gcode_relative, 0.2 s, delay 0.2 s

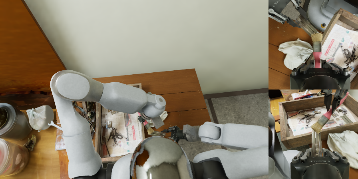R 211 -117 129, 19 64 -75, 96 -29 0, 32. L 289 -21 183, 9 5 -99, -47 88 0, 18. Camera -1 56 1182, 44 -3 -90, -6 -100 0

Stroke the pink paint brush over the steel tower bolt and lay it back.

T1 G91 G1 X0.0 Y0.0 Z0.0 A0.0 B0.0 C0.0 S0.0
T2 G91 G1 X1.4 Y3.9 Z-0.7 A0.0 B0.0 C0.0 S0.0
